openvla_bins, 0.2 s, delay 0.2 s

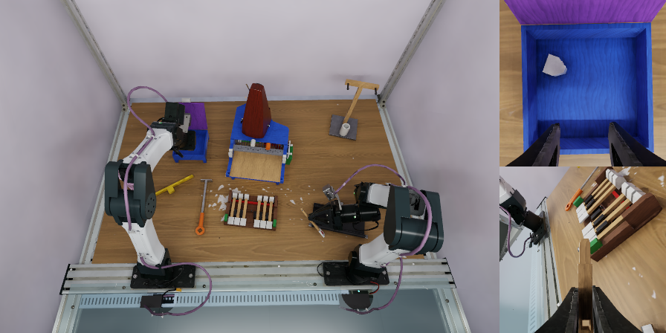R 203 163 916, -95 14 28, 25 -23 94, 9. L -238 -87 1054, 1 4 100, 100 2 -1, 34. Camera 968, -1 -50 -87

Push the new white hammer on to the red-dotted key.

128 128 128 128 128 128 0 123 126 137 144 117 111 97
